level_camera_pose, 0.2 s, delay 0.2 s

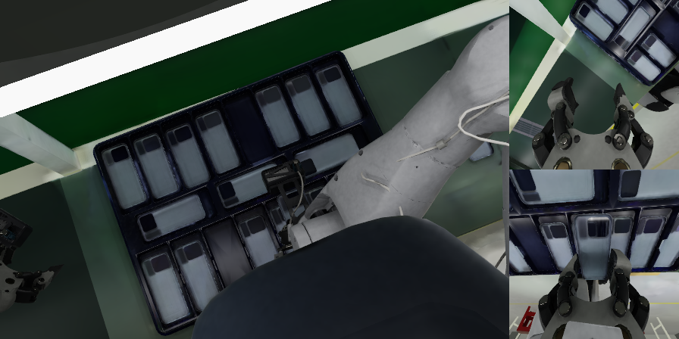R 89 908 78, -7 98 19, 94 0 35, 52. L -351 798 14, 24 87 44, 88 1 -48, 68. Camera 1003, 0 98 20, 100 0 0
R522727269493598519594500535052 L412699253524587544588501452068

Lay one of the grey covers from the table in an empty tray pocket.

R509727264493598519593500537038
